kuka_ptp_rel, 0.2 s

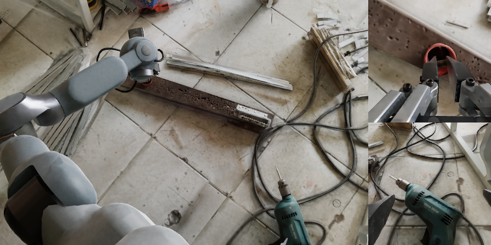R joints -113 71 28 122 13 -14 2, 301 -205 229, 80 14 -58, 16 -99 -3, 101. L joints 62 -45 -15 -79 -113 25 -63, 375 468 74, 10 14 -99, 82 -58 0, 12. Camera 110 35 1441, 17 17 -97, 70 -71 0

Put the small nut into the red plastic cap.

L: PTP_REL {A1 -0.80, A2 1.24, A3 2.70, A4 0.64, A5 -1.24, A6 -1.48, A7 1.27}
L: GRIP(0.0)
